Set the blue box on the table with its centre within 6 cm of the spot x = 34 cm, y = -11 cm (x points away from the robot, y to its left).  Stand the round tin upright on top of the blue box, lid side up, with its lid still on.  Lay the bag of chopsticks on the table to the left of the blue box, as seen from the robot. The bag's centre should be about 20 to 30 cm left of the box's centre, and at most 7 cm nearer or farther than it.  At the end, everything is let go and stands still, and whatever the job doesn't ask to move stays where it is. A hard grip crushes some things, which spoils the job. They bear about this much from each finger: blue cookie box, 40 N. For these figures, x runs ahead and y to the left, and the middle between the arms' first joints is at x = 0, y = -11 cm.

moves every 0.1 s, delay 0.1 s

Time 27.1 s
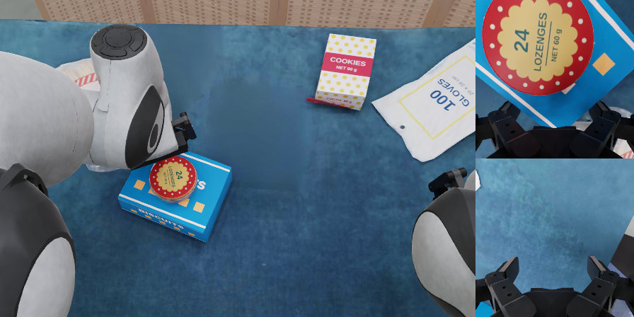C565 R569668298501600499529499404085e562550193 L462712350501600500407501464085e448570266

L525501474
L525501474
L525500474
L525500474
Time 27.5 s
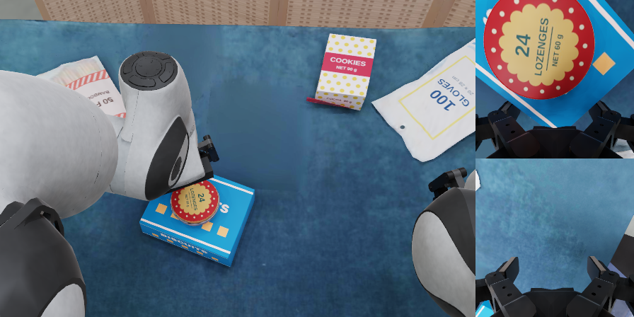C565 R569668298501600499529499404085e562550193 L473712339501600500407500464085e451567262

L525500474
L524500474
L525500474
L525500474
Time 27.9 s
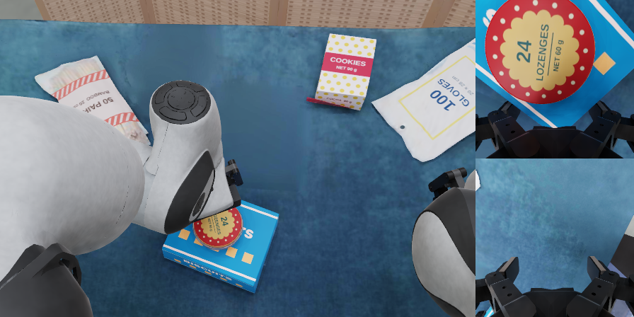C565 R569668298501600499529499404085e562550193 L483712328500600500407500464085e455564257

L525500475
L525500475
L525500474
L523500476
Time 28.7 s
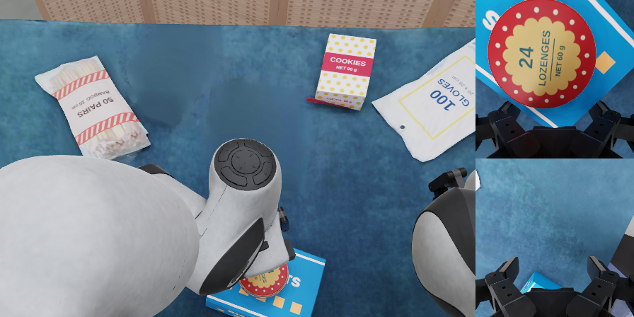C565 R569668298501600499529499404085e562550193 L501712309500600500407500464085e460561249

L501500498
hold
hold
hold
L496494509
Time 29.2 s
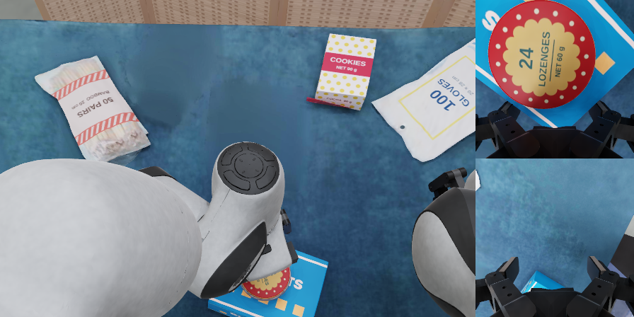C565 R569668298501600499529499404085e562550193 L501712308500600500407500463085e460561249

L492487518
L483479533499501501500
L478477539
L469484542499501500500
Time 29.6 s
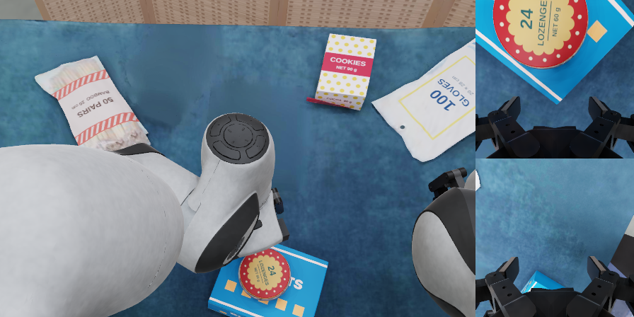C565 R569668298501600499529499404085e562550193 L496706318500600500407500464085e457560249

L462491540500502499500
L455499540500502500494
L454502541499502500494
L455503542499503500492
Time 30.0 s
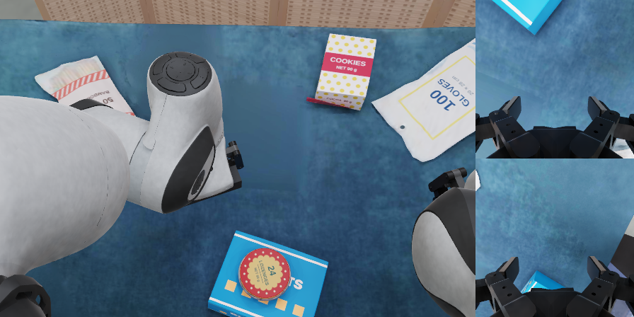C565 R569668298501600499529499404085e562550193 L479702335500600501406500466081e452562253

L455502542
L454502541500502500494
L455502541499503499500
L455502542499503499495
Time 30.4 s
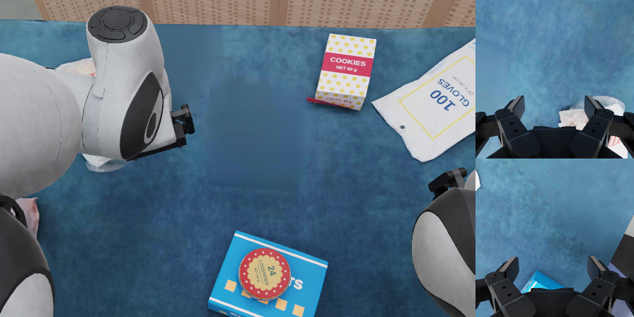C565 R569668298501600499529499404085e562550193 L459703353499600501405500469073e446567262

L454502542
L456502541499502500495
L458502539499503500500
L464502534
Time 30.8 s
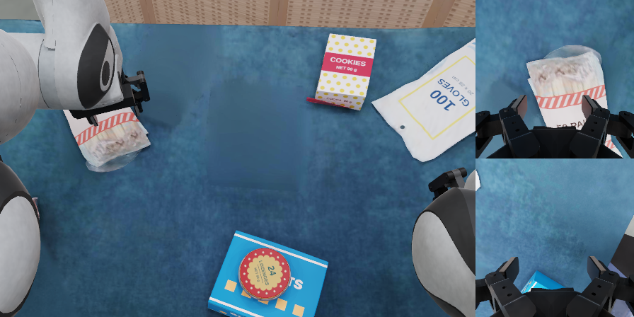C565 R569668298501600499529499404085e562550193 L440703370500600500404500472068e440574271

L470502528
L482502518500501499500
L489501513
L496501505
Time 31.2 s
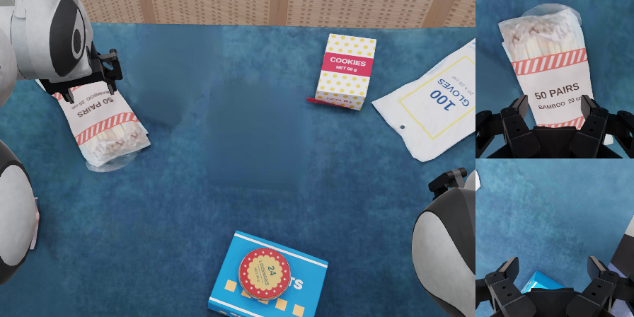C565 R569668298501600499529499404085e562550193 L429704380500600500404500473066e435581277

L499501503
hold
hold
hold
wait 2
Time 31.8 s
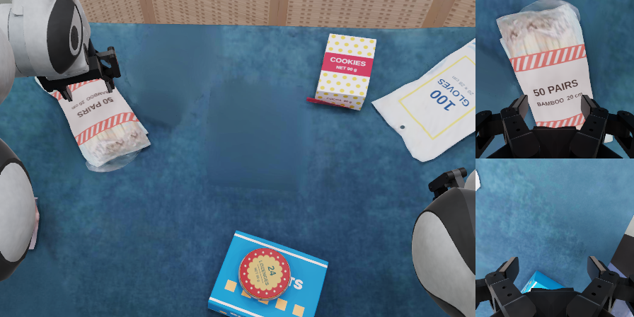C565 R569668298501600499529499404085e562550193 L428704381500600500404500473066e435582278

hold
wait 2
L499508503
L498516506
L498522506
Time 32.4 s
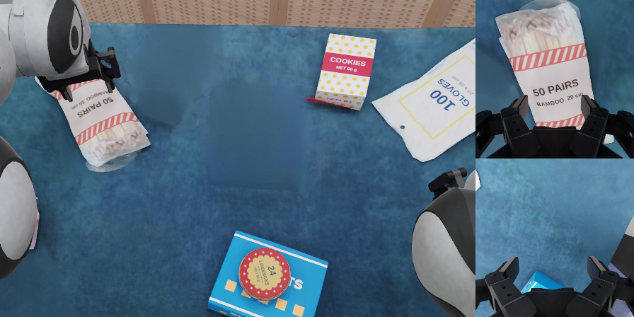C565 R569668298501600499529499404085e562550193 L428706381500600500404500474066e435584279

L499520503
L500513500
L500510499
L502506492
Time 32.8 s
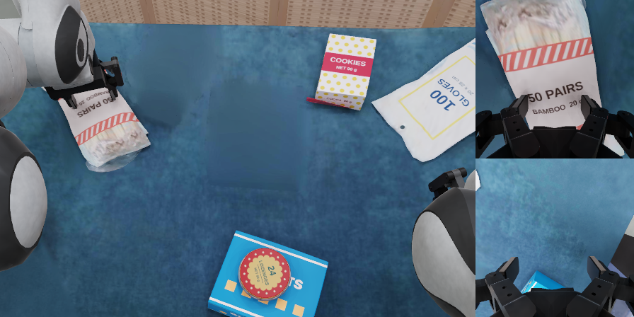C565 R569668298501600499529499404085e562550193 L427713382500600499404500473066e434588282

L505505485
L508505474
L509507468
L510506463
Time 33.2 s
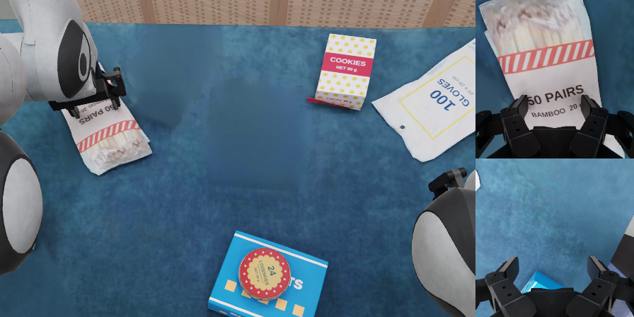C565 R569668298501600499529499404085e562550193 L429715376501600500404501474066e435585280

L511506459
L512506457
L512506457
L511504458
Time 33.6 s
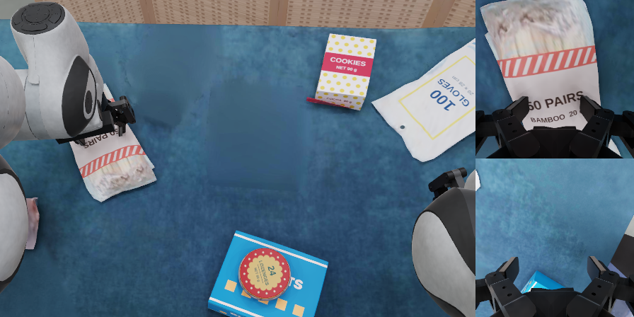C565 R569668298501600499529499404085e562550193 L433716361501600500404501474066e436577273

L511503458
L511502458
L511502458
L511501459
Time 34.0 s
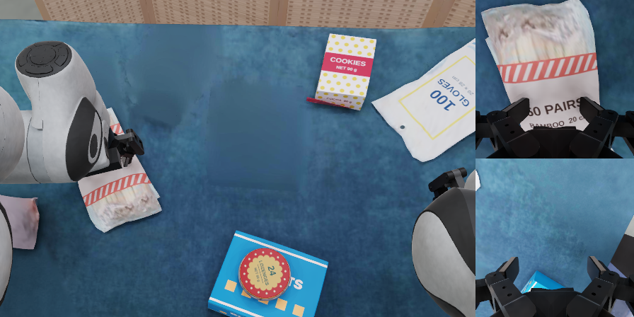C565 R569668298501600499529499404085e562550193 L438716345501600500404501474066e438570267

L511501459
L511501459
L511502458
L511502458
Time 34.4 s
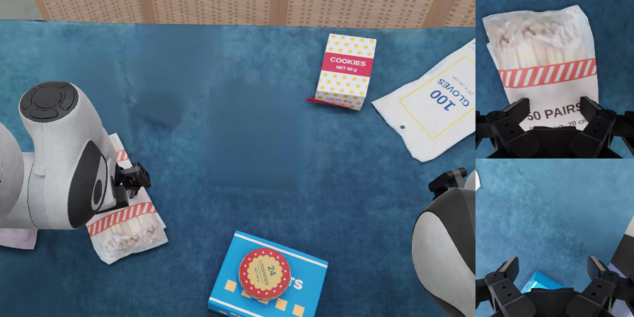C565 R569668298501600499529499404085e562550193 L442716330501600500404501474066e439564260

L512502459
L512501459
L511501459
L511501459
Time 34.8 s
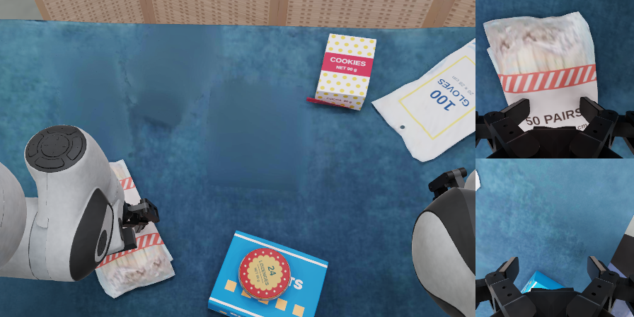C565 R569668298501600499529499404085e562550193 L446716314500600500404500474066e441560253

L511501460
L510501465
L508500470
L505500479
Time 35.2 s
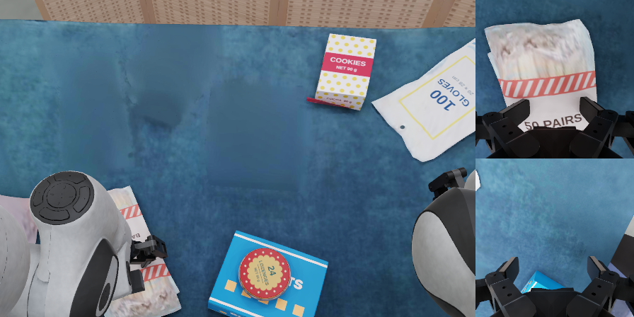C565 R569668298501600499529499404085e562550193 L450716300500600500404500474066e442557247

L504500485
L502501492
L501501495
L500501496
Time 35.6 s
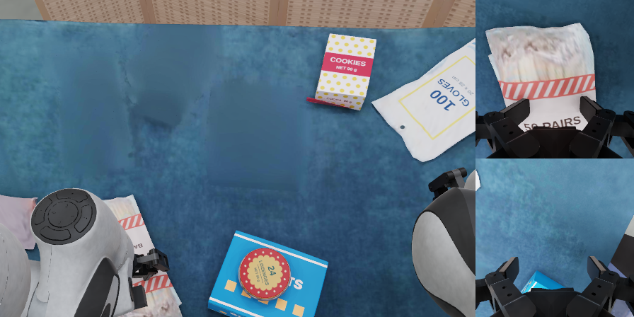C565 R569668298501600499529499404085e562550193 L451716296500600500404500474066e443556245

L500501496
L500501497
L500501497
L500501497
L500501498
L500500498
hold
L500488498
L500476499
L500454500500500500518
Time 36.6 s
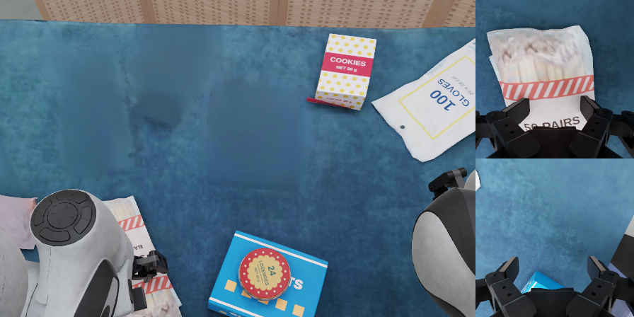C565 R569668298501600499529499404085e562550193 L451714295500600500404500474066e442555240

L500441501500500500518
L500441499500501500516
L500449499500501500508
L500468500
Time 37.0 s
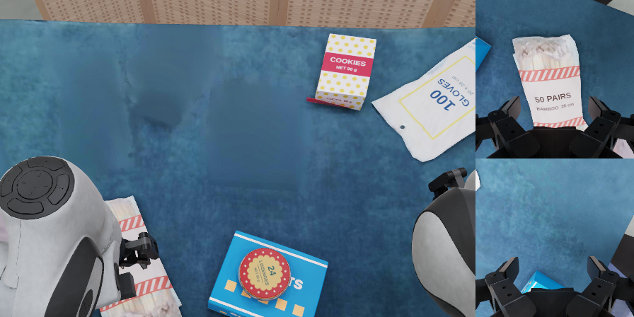C565 R569668298501600499529499404085e562550193 L451692295500600500403500474085e439549213

L500478501
L500490501
L501496500
hold
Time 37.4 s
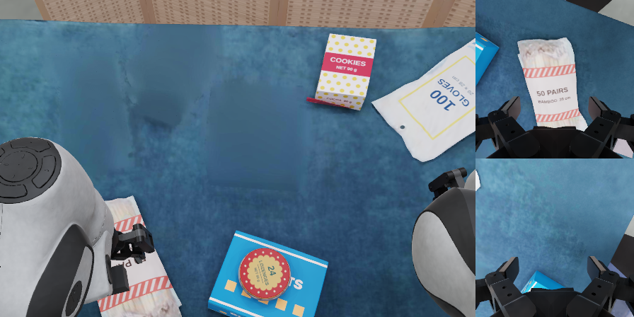C565 R569668298501600499529499404085e562550193 L451684294499600500403499474085e438549203

hold
L501499502
L501499502
hold
hold
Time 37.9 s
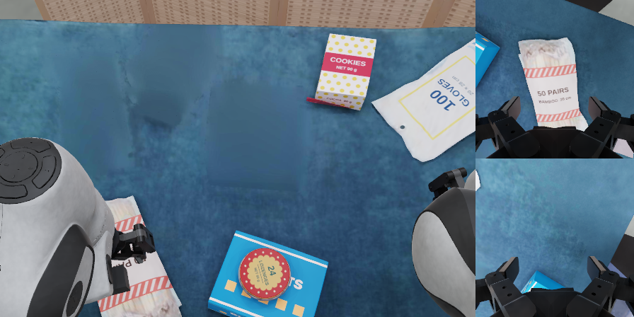C565 R569668298501600499529499404085e562550193 L451684295500600500403500474085e438549203

hold
hold
hold
hold
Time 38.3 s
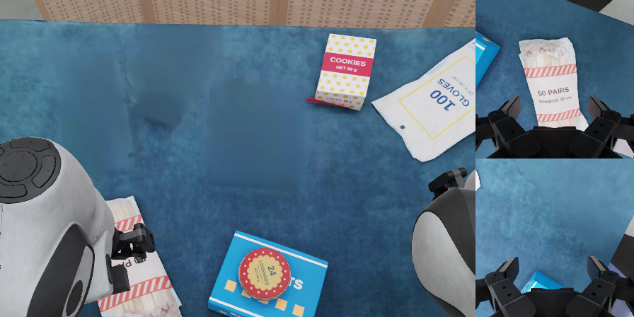C565 R569668298501600499529499404085e562550193 L451684295500600500403500474085e438549203

hold
hold
hold
hold
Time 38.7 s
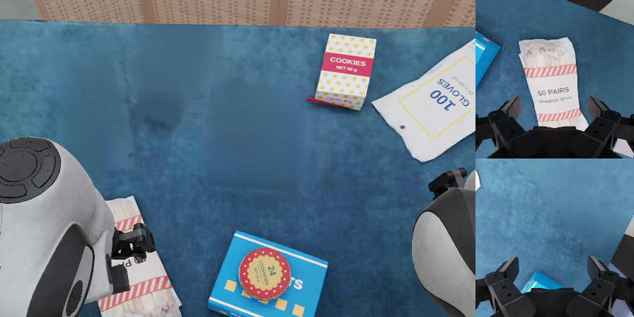C565 R569668298501600499529499404085e562550193 L451684295500600500403500474085e438549203

hold
hold
hold
hold
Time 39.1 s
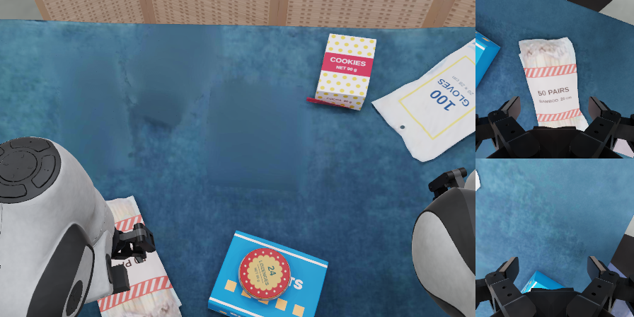C565 R569668298501600499529499404085e562550193 L451684295500600500403500474085e438549203

done
